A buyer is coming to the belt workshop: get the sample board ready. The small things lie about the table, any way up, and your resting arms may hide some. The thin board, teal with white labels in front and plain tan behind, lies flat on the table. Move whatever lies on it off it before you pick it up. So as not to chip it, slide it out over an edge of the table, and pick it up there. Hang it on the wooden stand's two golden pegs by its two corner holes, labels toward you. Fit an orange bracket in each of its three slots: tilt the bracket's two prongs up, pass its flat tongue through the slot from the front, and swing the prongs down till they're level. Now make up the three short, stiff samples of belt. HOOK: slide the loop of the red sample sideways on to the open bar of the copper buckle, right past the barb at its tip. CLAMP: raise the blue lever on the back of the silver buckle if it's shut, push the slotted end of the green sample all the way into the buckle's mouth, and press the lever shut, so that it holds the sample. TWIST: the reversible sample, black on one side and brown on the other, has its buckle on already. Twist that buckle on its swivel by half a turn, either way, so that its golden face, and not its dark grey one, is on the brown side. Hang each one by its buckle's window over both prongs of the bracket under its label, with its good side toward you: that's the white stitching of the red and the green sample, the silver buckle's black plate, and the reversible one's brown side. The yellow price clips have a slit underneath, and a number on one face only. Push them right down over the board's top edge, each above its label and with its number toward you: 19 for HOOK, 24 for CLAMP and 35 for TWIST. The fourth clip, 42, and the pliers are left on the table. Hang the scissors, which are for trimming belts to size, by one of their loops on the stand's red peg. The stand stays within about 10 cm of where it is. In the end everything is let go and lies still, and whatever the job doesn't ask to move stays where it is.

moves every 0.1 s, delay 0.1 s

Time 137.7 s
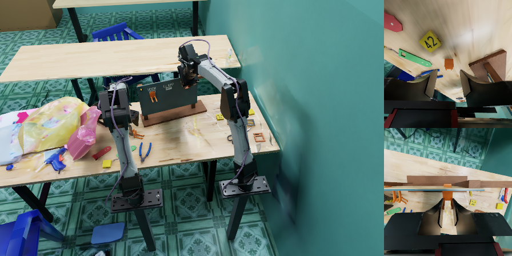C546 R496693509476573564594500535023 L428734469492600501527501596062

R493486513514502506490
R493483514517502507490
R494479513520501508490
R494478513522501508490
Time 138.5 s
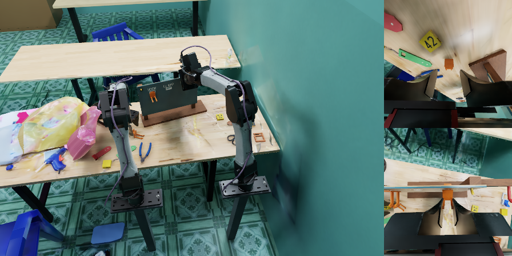C546 R495696509473559576594500534023 L428734469492600501527501596062

R496477510526500508490
R497476509526500508490
R497476508526500508490
R498475507526500509490
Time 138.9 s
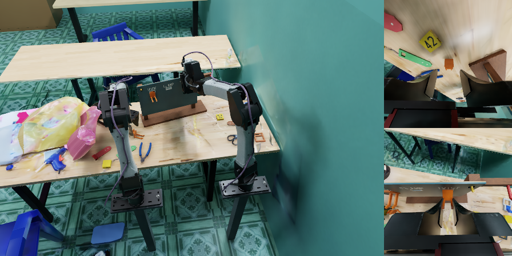C546 R495696509470545584594500534023 L428734469492600501527501596062

R498475505526500509490
R499474503526500509490
R500475502526500508490
R500475501525500508490
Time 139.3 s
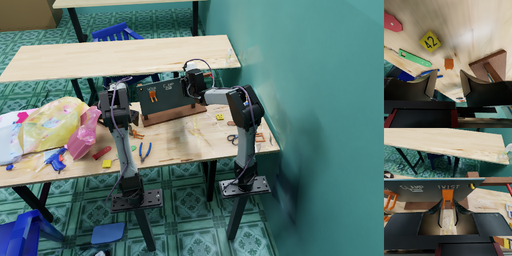C546 R495697510468528590594500534023 L428734469492600501527501596062

R501479500524500507490
R500484501523500507490
R501488500522501507490
R501491499521501506490
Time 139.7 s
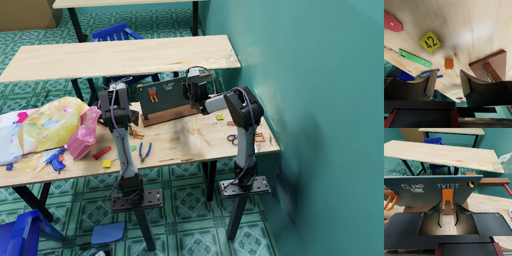C546 R495697510466512593594500534023 L428734469492600501527501596062

R501491498520501506490
R502492498518501506490
R501492498515500506490
R500493499512500505490
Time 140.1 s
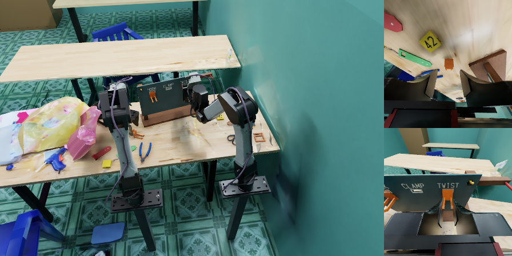C546 R495699510466497594594501534023 L428734469492600501527501596062

R500497499509500503490
R500501499506500501490
R501501498504500500490
R501502497
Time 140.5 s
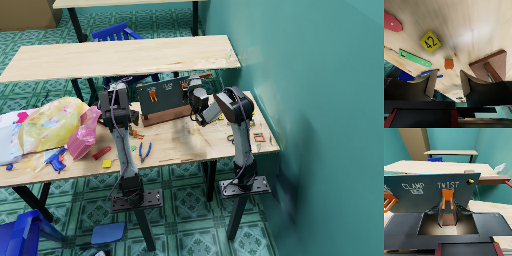C546 R494699511467490594594503533023 L428734469492600501527501596062

R502502496
R502502496
R502502496
R502502497
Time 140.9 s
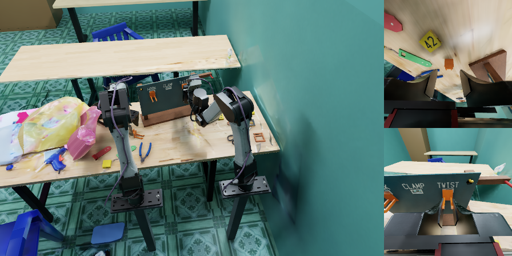C546 R495699511467489594594503533023 L428734469492600501527501596062

R501501498
hold
hold
hold
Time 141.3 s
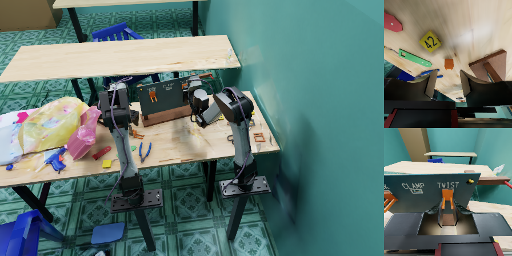C546 R495699510467488594594501533023 L428734469492600501527501596062

hold
hold
hold
hold
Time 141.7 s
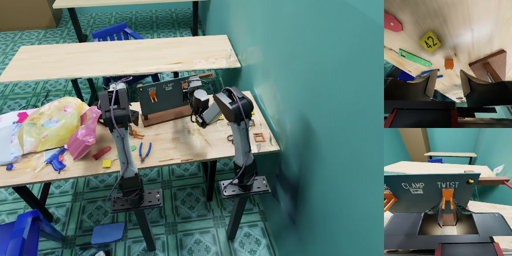C546 R495699510467488594594501533023 L428734469492600501527501596062

R499501499499499499514 L501506500
R499501499499499499507 L501511499
R500499499500500500513 L502518498499500499500
R501497499501501500506 L503525496
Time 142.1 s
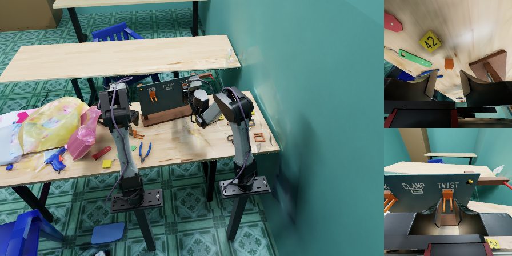C546 R495699510467487594594501533032 L428734469492600501527501596062

R505494488501501501505 L502526497
R509492477502501501500 L501524500
R511501469499500500500 L500519504
R511499468500500500500 L499518506
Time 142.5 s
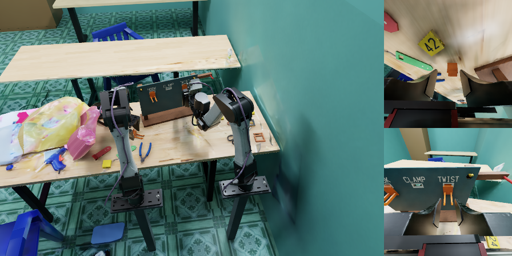C546 R496702506466489593594500534037 L429740467493600498527504596062

R508494480 L499515506
R505491491 L499512506
R504488498502502502500 L499510504
R504488499502503502500 L500508504
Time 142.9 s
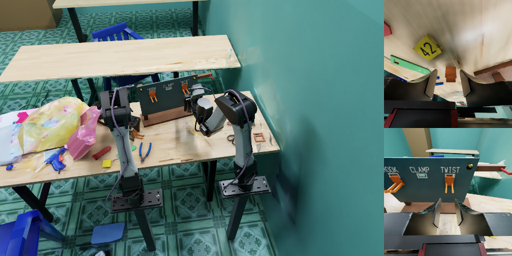C546 R497704500464490593593500536037 L429743468493600499527503596062

R504489499501503501500 L500507504
R504490499 L500506503
R503491500 L500505503
R503497500 L500505503
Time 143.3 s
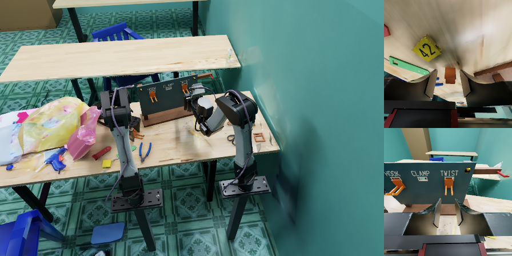C546 R498701499466487593594501535037 L429744468493600499527503596062

R501503500 L501505503
R500506500 L501505502
R499506500 L501504500
R499505500 L501503499
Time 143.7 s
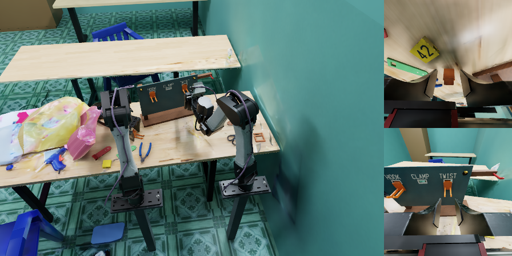C546 R499700499467487593594501534037 L428744469492600500527502596062

R499503500
hold
hold
hold
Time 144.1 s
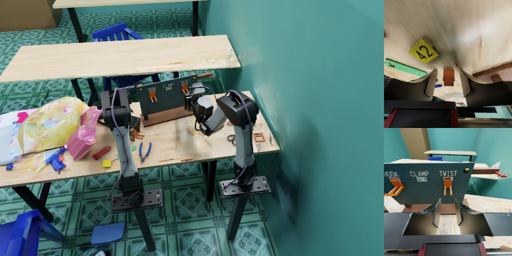C546 R498701499467489594594500534037 L429745469493600501527501596062

R500498501
R500498501
R500498501
R500498500
R500498500
R500498500
hold
L500501499500500500460
L500501498500500500460
L499500497499500501469
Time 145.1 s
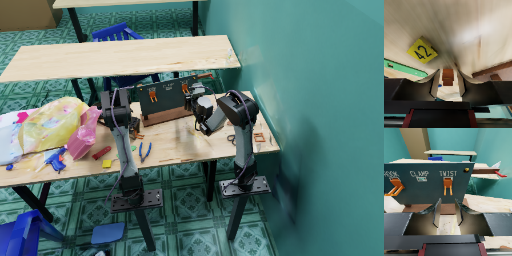C546 R498701499467489594594500534037 L429745470494600502527500596037

L498500498499500501488
L498500498499500501489
L498500498499500501489
L499500498
L499500498
L498500498
L498500498
L498500498
L499500498
L499500498
L499500498
L499500498
L499500498
L499500498
L499500498
L499500498
R478517484495482491500 L500482493498500501490
R457535467490464481500 L501464487496500500490
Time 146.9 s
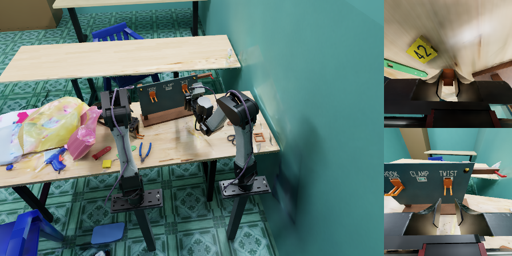C546 R498701499466489593594500534037 L429745469494600501528500596027

R444543447487450474500 L499453494499500501490
R441550434485443470500 L499443509506500501490
R442547426485439469500 L504448520512499497490
R442544423485438469500 L511458519512499493490
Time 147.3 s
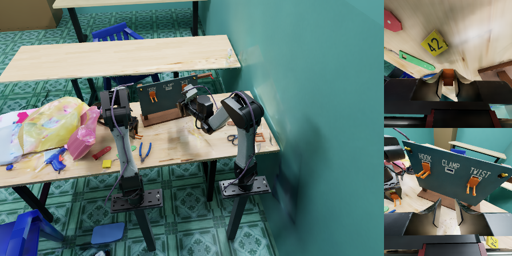C546 R485705488431503572571486569037 L429739466492600494528508596027

R440536427486439472500 L526460511514496479490
R442530431486441475500 L540455508516494465490
R453522446491454480500 L549437505521490453490
R464521460494466483500 L552423503524486445490
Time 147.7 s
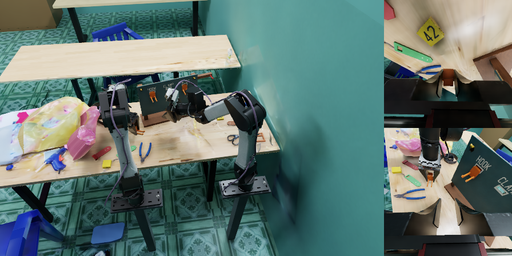C546 R466705471407524527521476595037 L433733466507600500525498597027

R482530470492479486500 L549441502517484442490
R493532479491488489500 L545463503509485440490
R500531485491493492500 L535484504503488450490
R500528488491495493500 L525495506500490460490
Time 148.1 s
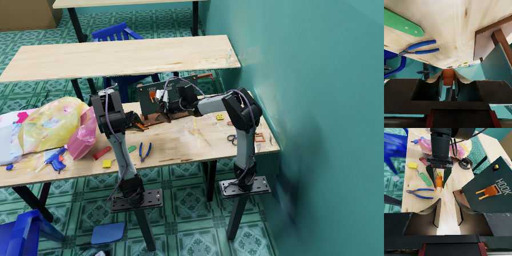C546 R460705465406532510501473596037 L444724461550585513504483598027

R500526489492495494500 L517490511503492474490
R499525490492495495500 L510483516507494483490
R499520492493496496500 L506479518509495489490
R499511494495497498500 L504480518509495491490
